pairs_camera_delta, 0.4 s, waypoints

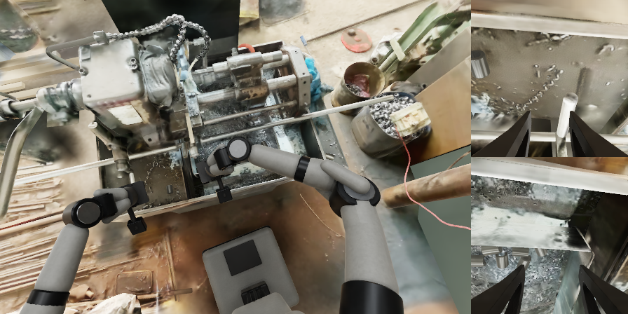R -77 55 852, -13 22 97, -93 32 -20, 48. L -316 115 791, -10 1 100, -95 30 -10, 34. Camera 986, 0 -28 -96

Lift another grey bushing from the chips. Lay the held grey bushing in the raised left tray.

R: position x=+72 y=-66 z=+49 rotation rx=-4.1 ry=-3.5 rz=-3.5 grip=+1 | L: position x=+70 y=-3 z=+14 rotation rx=+0.3 ry=+1.2 rz=+4.2 grip=+1
